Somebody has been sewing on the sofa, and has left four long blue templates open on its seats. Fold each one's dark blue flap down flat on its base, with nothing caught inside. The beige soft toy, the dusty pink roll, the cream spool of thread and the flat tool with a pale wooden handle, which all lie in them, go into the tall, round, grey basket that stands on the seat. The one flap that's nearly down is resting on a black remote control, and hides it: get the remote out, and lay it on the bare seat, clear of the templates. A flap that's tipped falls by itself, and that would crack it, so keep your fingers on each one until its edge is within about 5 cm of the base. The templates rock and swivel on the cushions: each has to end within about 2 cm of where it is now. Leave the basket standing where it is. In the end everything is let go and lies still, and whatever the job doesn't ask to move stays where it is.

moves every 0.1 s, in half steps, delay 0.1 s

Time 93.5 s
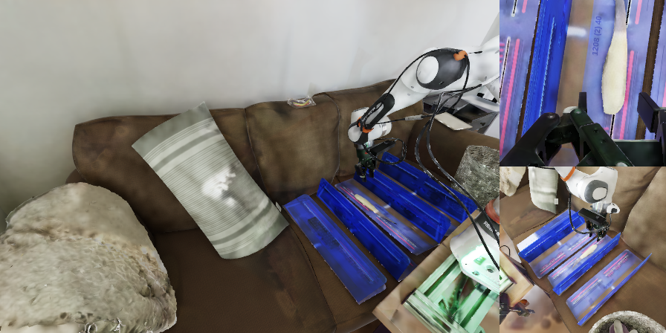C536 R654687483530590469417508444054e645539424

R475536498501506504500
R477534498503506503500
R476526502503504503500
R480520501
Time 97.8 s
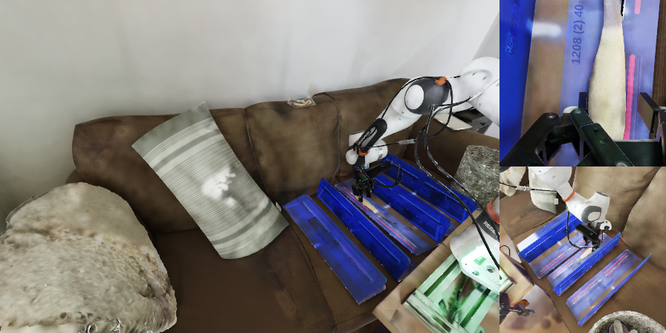C536 R656713474527590467415507448054e646558425

R507544504
R504530507
R502522508
R501518510
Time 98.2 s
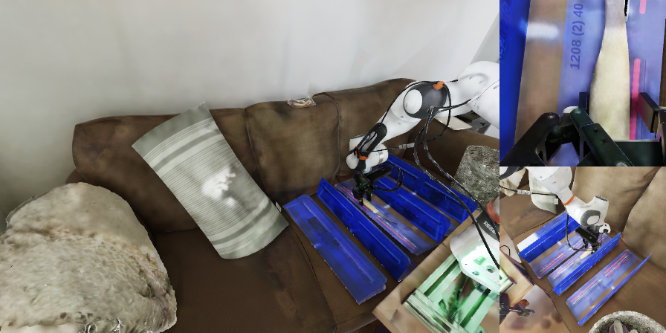C536 R657716473527590467415507448054e646561425

R500516508504500499460
R500516508504500499460
R500514508504500499460
R500516506502500499460
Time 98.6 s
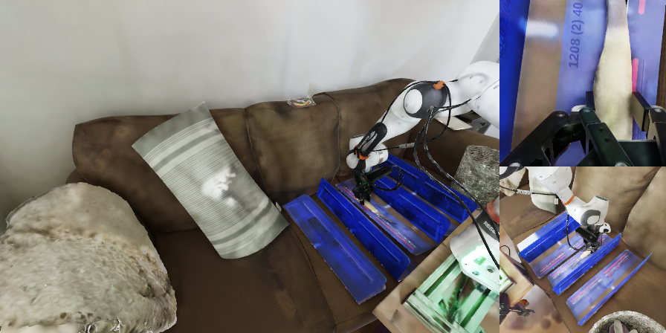C536 R657716473527590467415507448040e646561425

R501514504502500499460
R500512500502500499460
R498492499502500499460
R495470497
R490432503
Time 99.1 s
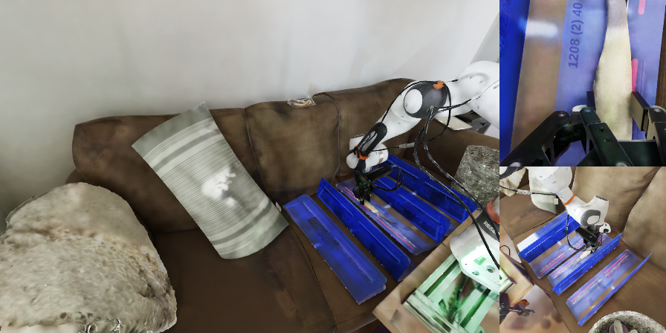C536 R657716473527590467415507448040e646559425

R485398506
R481386513
R481386513
R484408510
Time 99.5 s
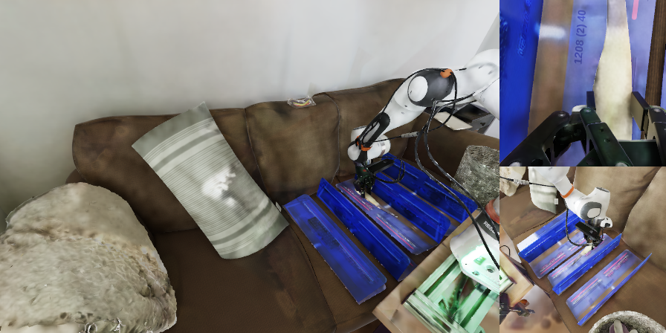C536 R655704476527591469415508448040e645550425

R486432510
R490462503
R493484498
R494498493
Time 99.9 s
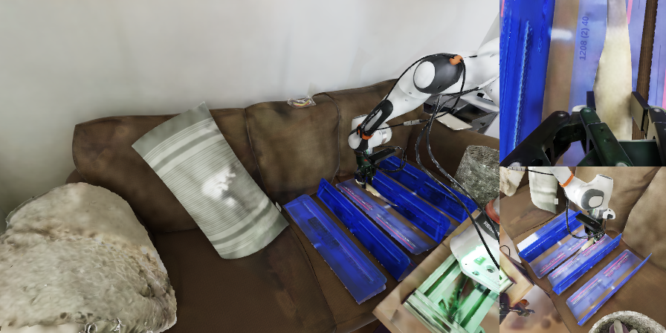C536 R654693479527591469415508449040e645542424

R496502493
R495502495
R495502497
R496500499
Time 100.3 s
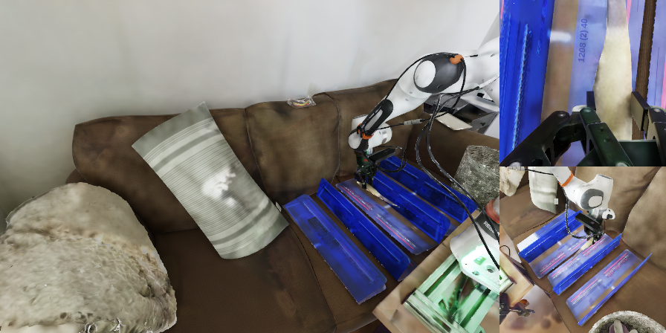C536 R654693478527591468415508449040e645541424

hold
hold
hold
hold
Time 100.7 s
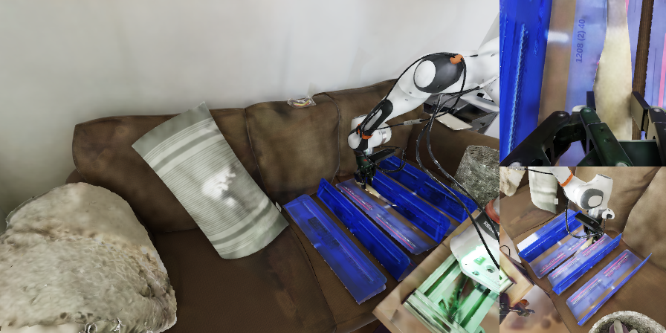C536 R653693478527591468415507448040e645541424

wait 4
R505478497
R508456490
R531416485503500497490
R553382480
R584366480505500497490
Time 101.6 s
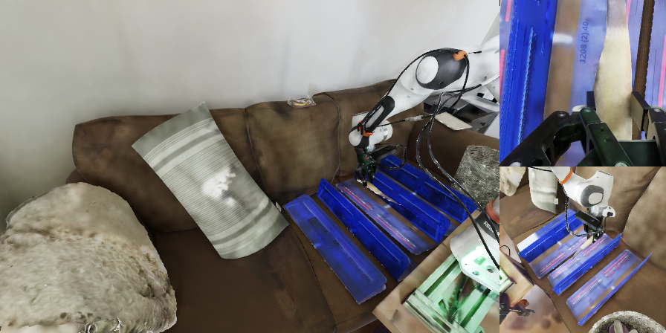C536 R655688479528591469415509448040e645537423

R601360477505498497490
R616370477
R620384476504496499490
R615402480504496499490
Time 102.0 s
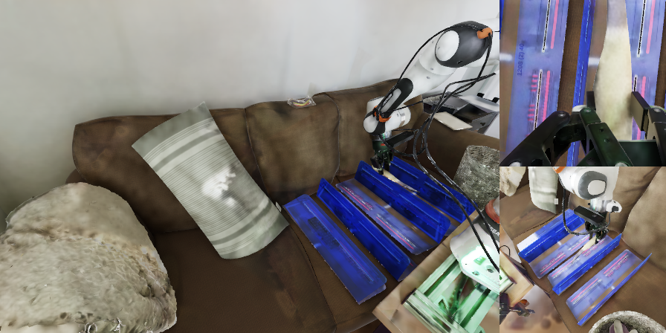C536 R670669479531590471415513448040e650521419

R605418484506496498490
R590434488506496498490
R581444493506494498490
R576450496506494498490
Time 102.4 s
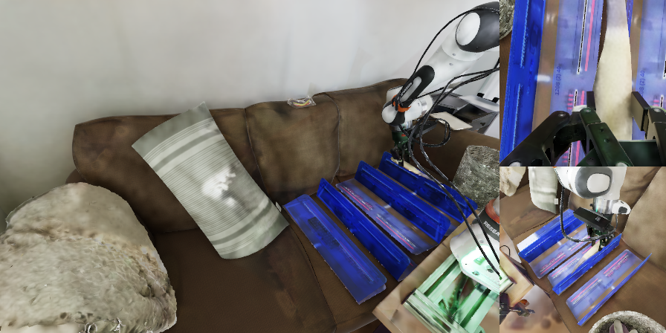C536 R687656478534590472416516449040e655511414

R574452499506494500490
R577454500506494500490
R579454502508494500490
R579454502508494500490
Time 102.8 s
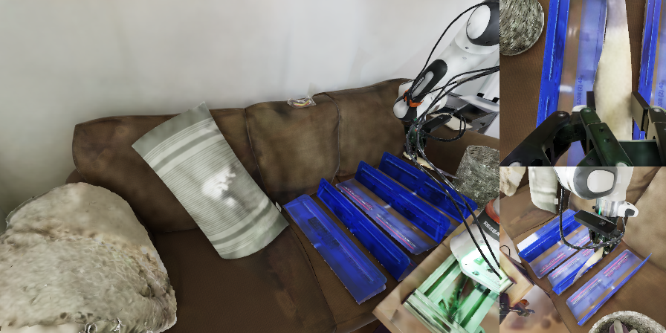C536 R699649478536589473417519448040e658507412

R579454502508494500490
R579456500508494500490
R579456502510494499490
R579458502510494499490
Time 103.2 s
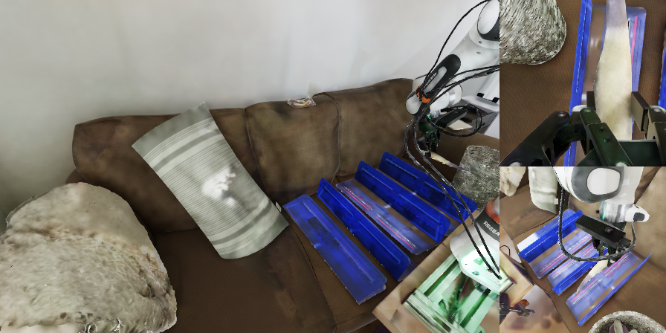C536 R711642479538589476417522448040e662504409

R579460502510492499490
R581462501513492501490
R581462501513492501490
R583464501515492500490
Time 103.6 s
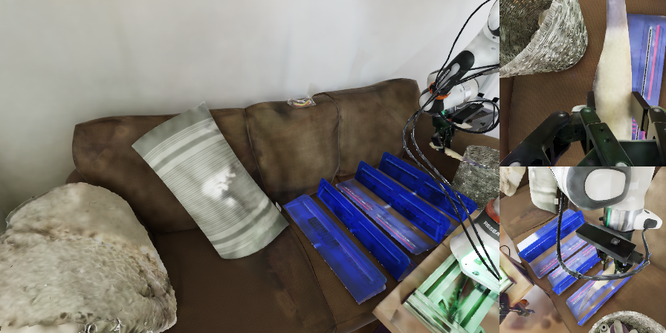C536 R724636479540589479418525448040e666502407

R583464501514494498490
R583468501516494498490
R577474500516492498490
R556482501514492498490
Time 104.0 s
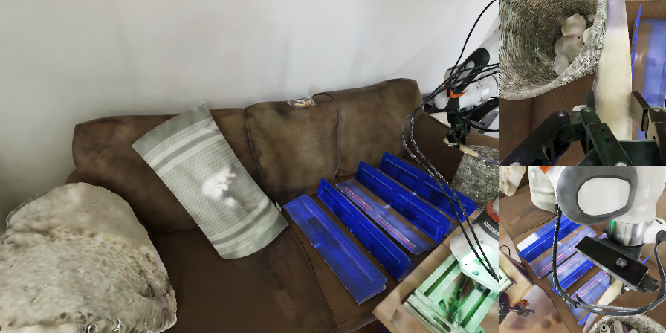C536 R738630479542589485419530449040e670500405

R546488500513492501490
R538490502513494501490
R534490503513494501490
R532490504510494499490
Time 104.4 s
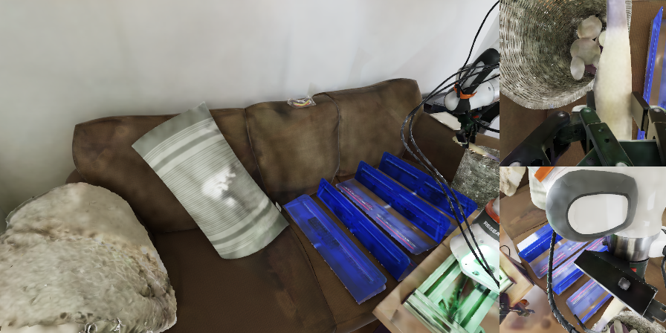C536 R746628479544589490420533450040e672499404

R528492503510492499490
R521494503508492500490
R519494503509494502490
R519494503509494502490
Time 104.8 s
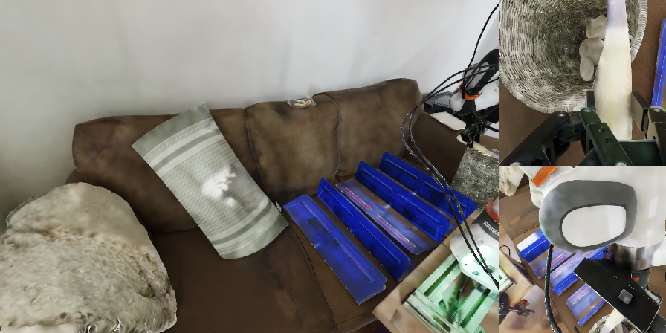C536 R750628480544589493421535451040e674499403

R519494503509494502490
R518494504508494500490
R511496503506494500490
R505496503504494501490
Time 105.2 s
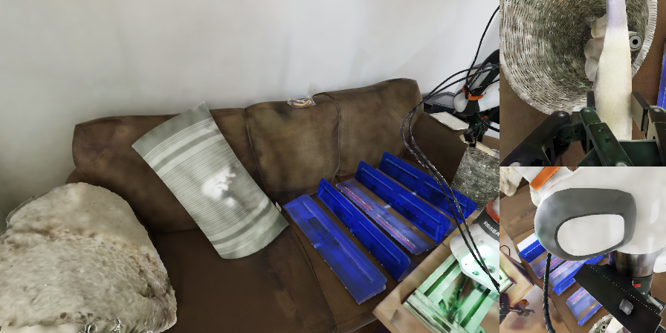C536 R752627480545589495421537451040e675499403

R501498502504494501490
R501498502504494501490
R522506506509498502490
R542514511513500501490
R566524515521508501490
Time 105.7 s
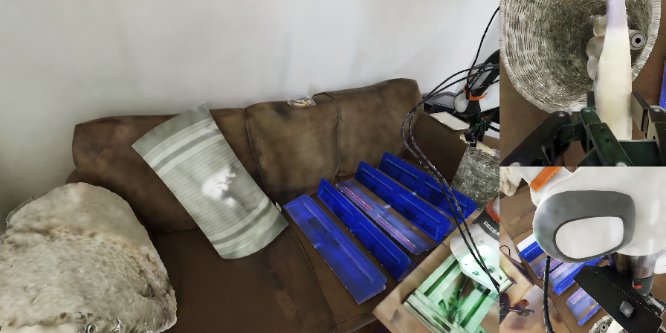C536 R754627480545589497421538452040e676499403

R582536520529516499490
R587548524532520502490
R589556530535524505490
R585562533534524512490
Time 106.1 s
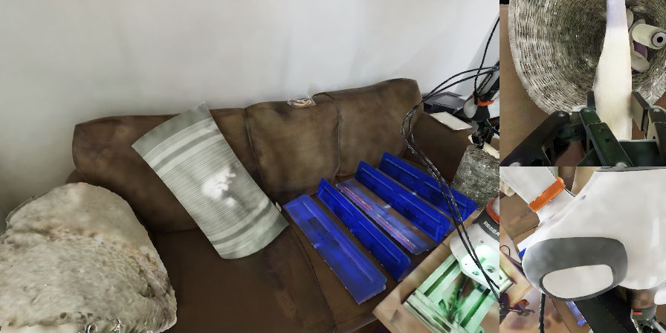C536 R764629480544590504418542462040e681502403

R581566538534524518490
R576572538531522523490
R574576536530520527490
R567584534527516530490
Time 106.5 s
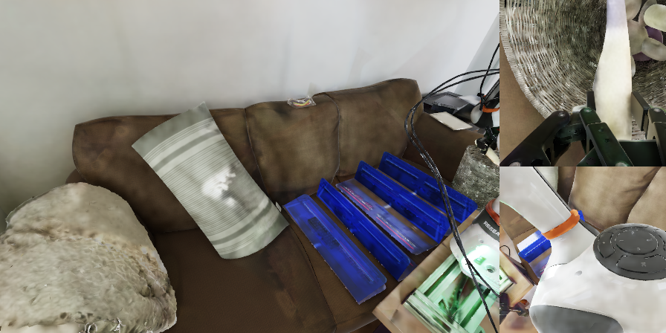C536 R774637482537592512410539479040e693509404

R561590533525516533490
R549598530522514536490
R541606528516514537490
R530610527513514540490
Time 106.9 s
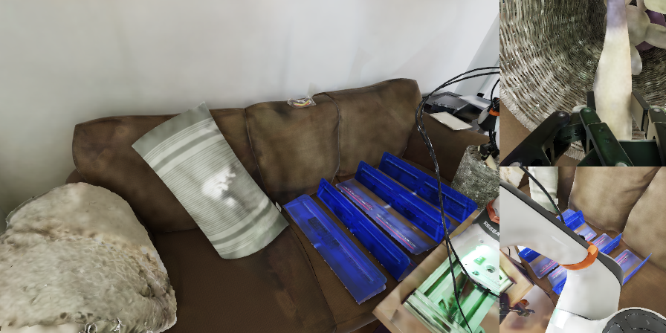C536 R782648483523595520404525490040e707519400

R524610527511512541490
R519586526510508528490
R516578523510508522490
R509572518508506521490
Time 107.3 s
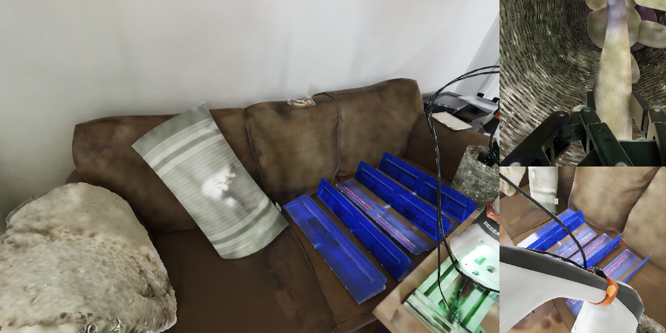C536 R784661484508597522400509496040e717532397

R504568515507506519490
R506556513506504515490
R505550509505504511490
R502546506504502507490
